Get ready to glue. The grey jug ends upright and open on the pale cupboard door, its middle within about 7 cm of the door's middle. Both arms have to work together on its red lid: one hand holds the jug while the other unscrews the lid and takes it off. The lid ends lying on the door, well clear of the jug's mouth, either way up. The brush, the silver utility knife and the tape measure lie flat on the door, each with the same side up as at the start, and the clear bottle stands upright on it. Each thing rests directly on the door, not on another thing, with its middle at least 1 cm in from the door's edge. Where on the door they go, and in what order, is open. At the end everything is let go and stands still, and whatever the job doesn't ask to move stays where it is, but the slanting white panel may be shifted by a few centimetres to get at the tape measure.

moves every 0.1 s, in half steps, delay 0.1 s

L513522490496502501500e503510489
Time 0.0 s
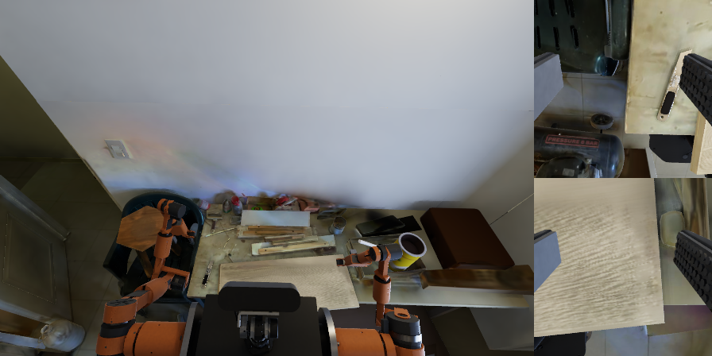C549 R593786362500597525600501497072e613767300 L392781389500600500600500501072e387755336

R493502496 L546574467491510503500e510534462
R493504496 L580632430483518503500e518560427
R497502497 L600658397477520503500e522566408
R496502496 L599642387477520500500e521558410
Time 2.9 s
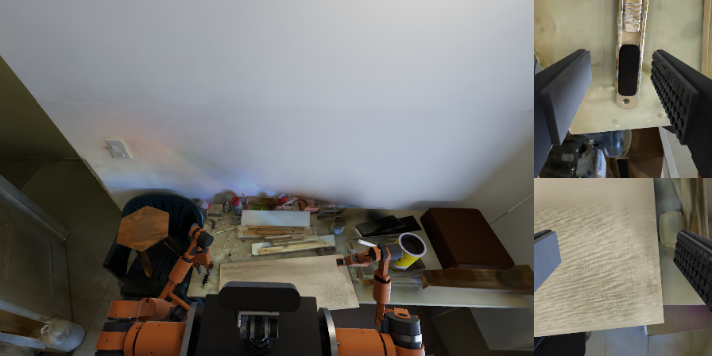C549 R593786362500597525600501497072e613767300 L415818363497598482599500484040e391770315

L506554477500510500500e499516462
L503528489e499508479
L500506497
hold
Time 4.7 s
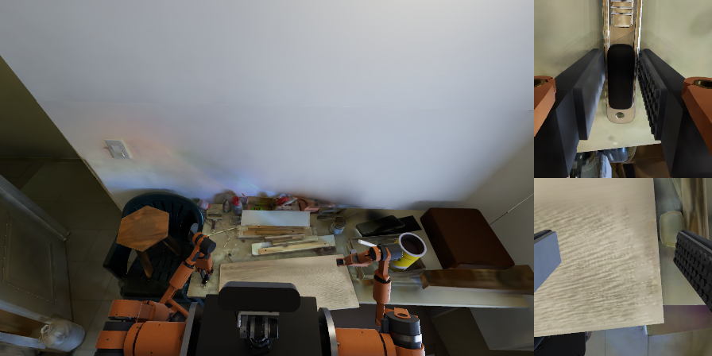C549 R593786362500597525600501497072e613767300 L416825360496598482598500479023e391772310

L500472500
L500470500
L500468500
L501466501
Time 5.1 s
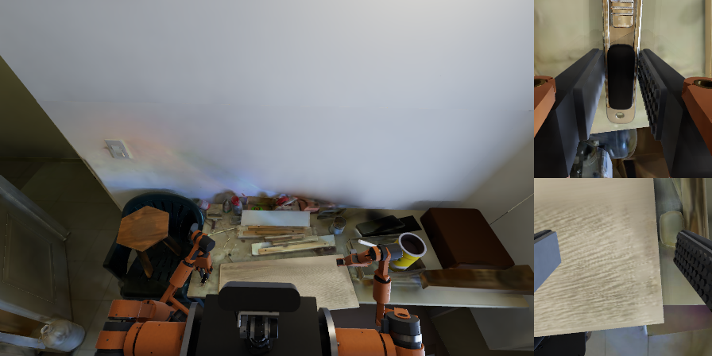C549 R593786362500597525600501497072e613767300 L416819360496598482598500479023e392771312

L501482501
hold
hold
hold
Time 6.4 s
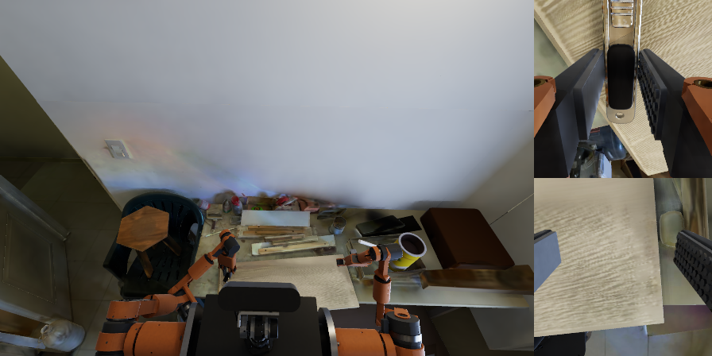C549 R593786362500597525600501497072e613767300 L446816360494598483594500465023e403766323

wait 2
L501510501e497502497
L500530500e493506493
L499532499e490506490
L499516499e496504496
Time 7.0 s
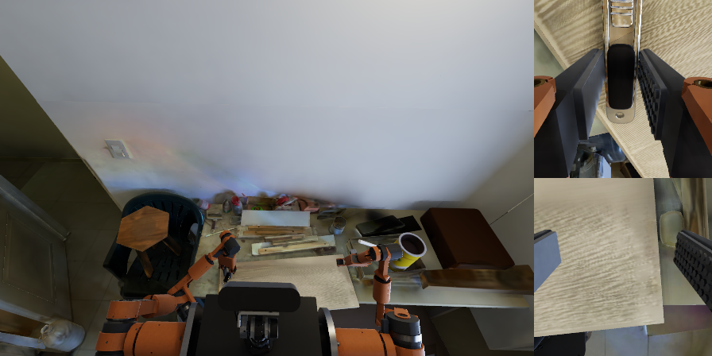C549 R593786362500597525600501497072e613767300 L446819360494598483594500466023e403766323

hold
hold
hold
hold
L500500500500500500536
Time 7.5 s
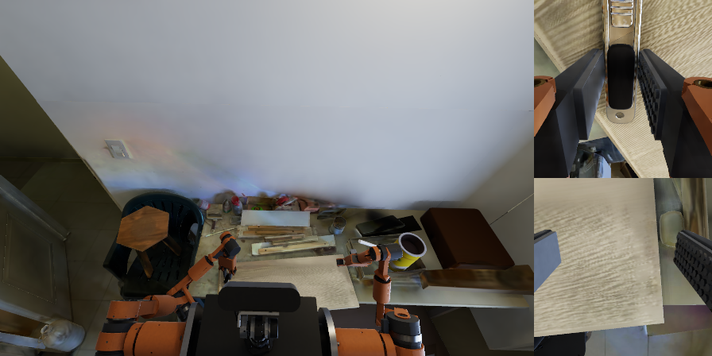C549 R593786362500597525600501497072e613767300 L446821360494598482594500466023e402767322

L500500500500500500536
L500500500500500500532
L500500500500500500513
hold
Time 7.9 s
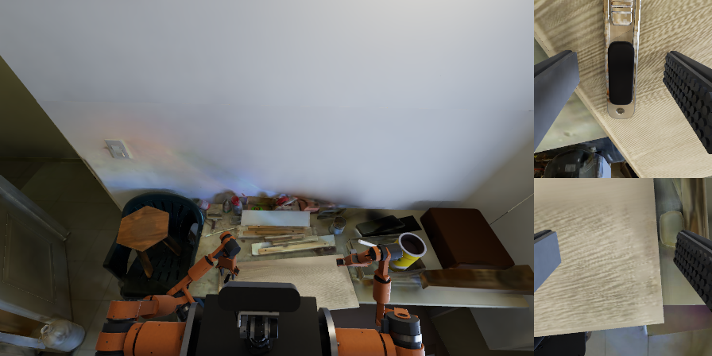C549 R593786362500597525600501497072e613767300 L446821360494598483594500466056e402767322

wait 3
L500488500
L500476500
L500460500
L501448501
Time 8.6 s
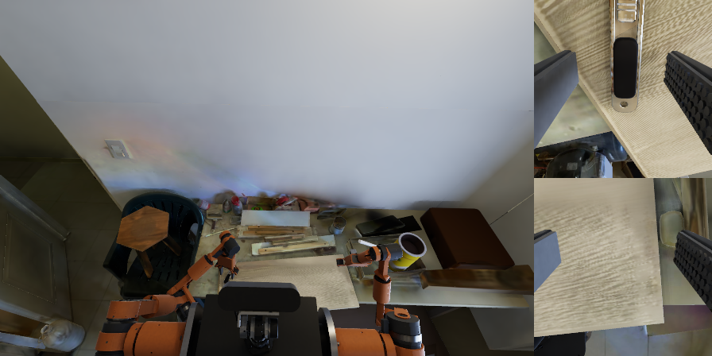C549 R593786362500597525600501497072e613767300 L445817360493598483594501465056e403766323

L501446501
L501444501
L500468500e498488518
L500492500e490494510
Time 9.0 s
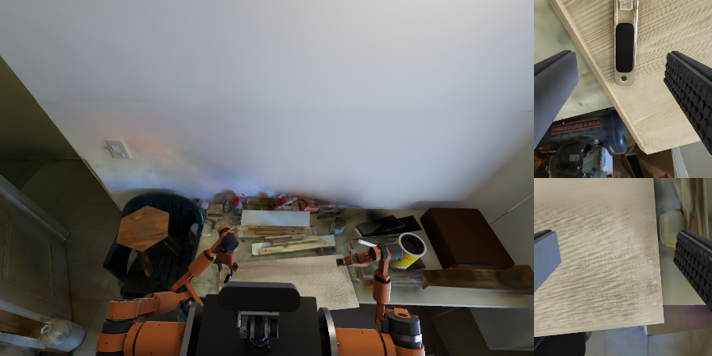C549 R593786362500597525600501497072e613767300 L445806360493598483594500466056e405764327

hold
hold
hold
L501504513501498499500e497498503
L501510547506492494500e493494507
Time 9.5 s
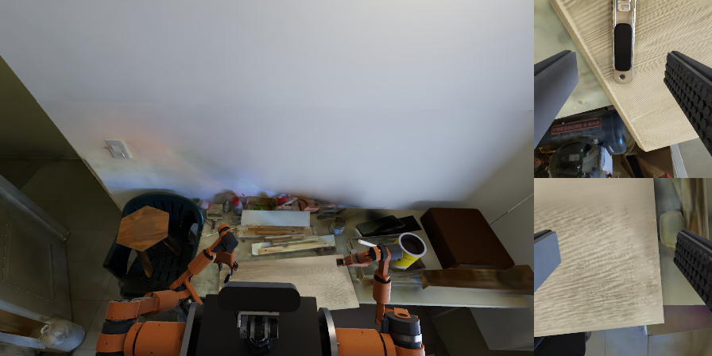C549 R593786362500597525600501497072e613767300 L446806361494598483594500466056e405763328

L496514593516486490500e487490515
L486518637523480489500e483484522
L467516669528476489500e481480527
L445510690533478491500e480478528
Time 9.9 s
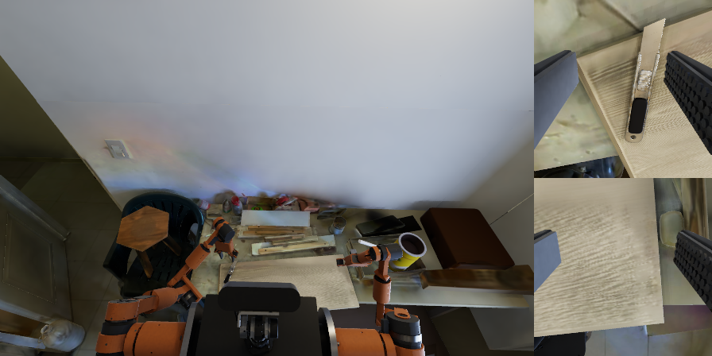C549 R593786362500597525600501497072e613767300 L444809384503600496597496477056e402761331

L424502697537478495500e478476529
L406492687537480498500e478476527
L398488667534484500500e480478522
L402484637530488502500e483480520
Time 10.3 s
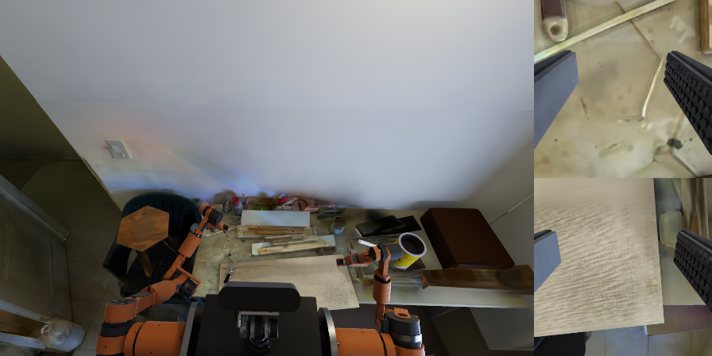C549 R593786362500597525600501497072e613767300 L427810424505597523599497490056e398756337

L422484601523492503500e489486514
L451490556513494502500e493492507
L483496520e496498501
L496498504
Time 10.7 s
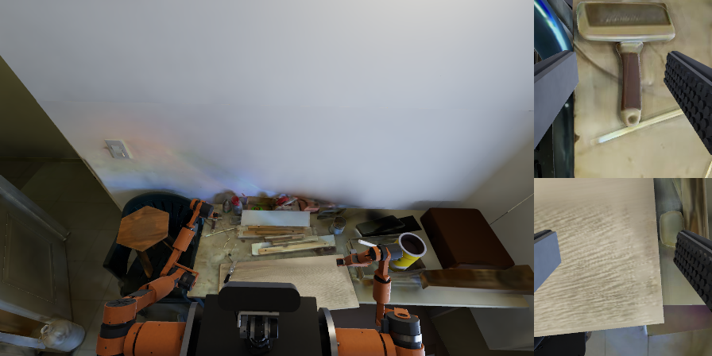C549 R593786362500597525600501497072e613767300 L413808442502593536600500496056e396753340

hold
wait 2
L504524507e504500499
L508578520500494500500e513502499
L512614521500490500500e518502499
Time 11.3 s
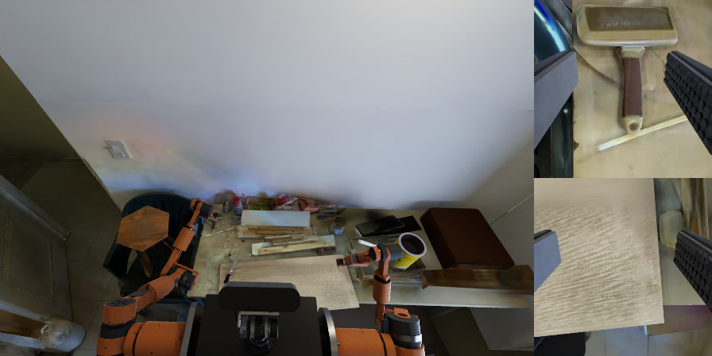C549 R593786362500597525600501497072e613767300 L412812444501593537600500497056e396753340

L511594511500494500500e516502499
L506540503e507502499
L500506500
hold
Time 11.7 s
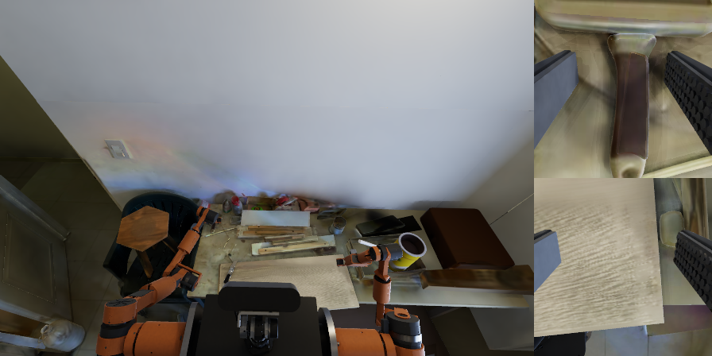C549 R593786362500597525600501497072e613767300 L414828446500593536600500501056e398753340

hold
hold
L500500500500500500460
L500500500500500500460
L500500500500500500460
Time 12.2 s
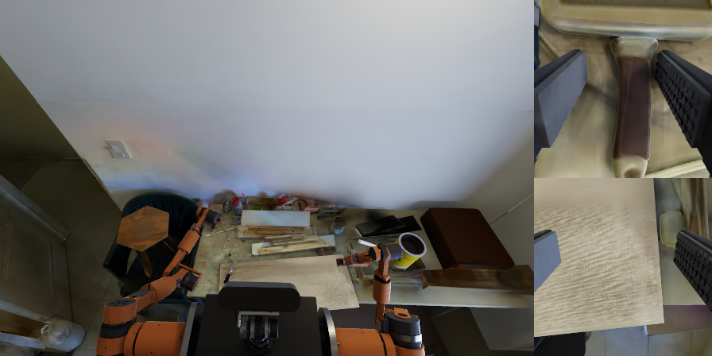C549 R593786362500597525600501497072e613767300 L413827446499593536600500501037e398753340

L503500500500500500472
L500498500500500500472
L501500499500500500472
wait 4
L500488500
L500476500
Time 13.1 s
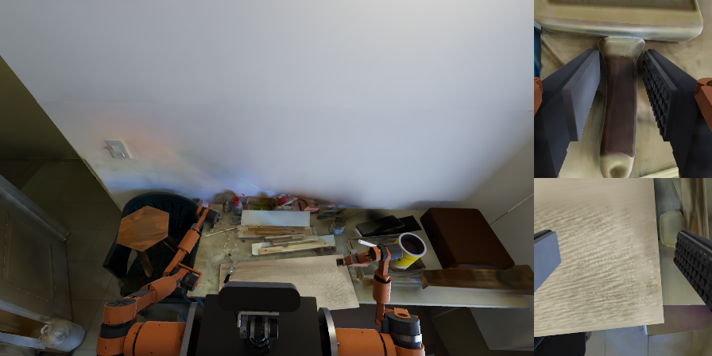C549 R593786362500597525600501497072e613767300 L413826446499593537600501501029e398753340

L503460497
L503448494
L509444480
L515444466
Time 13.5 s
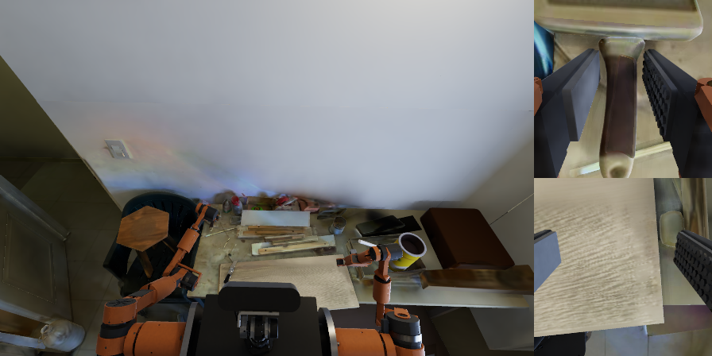C549 R593786362500597525600501497072e613767300 L414817445499593536600500501029e398753340

L510470476
L502498493
hold
hold
